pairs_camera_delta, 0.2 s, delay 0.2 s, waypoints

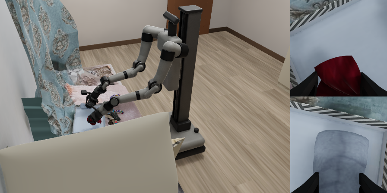R -444 71 1966, -59 77 25, -37 -53 76, 40. L -381 164 1797, -66 46 59, 39 -47 79, 46. Base. Camera 1242, 0 -83 -56

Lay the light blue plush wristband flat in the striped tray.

R: position x=+1 y=+13 z=+9 rotation rx=-0.3 ry=+0.2 rz=-0.1 grip=-2 | L: position x=+1 y=+14 z=+9 rotation rx=+0.1 ry=+0.1 rz=-0.2 grip=-2 | base forward=-1 left=+0 turn_left=+0.0
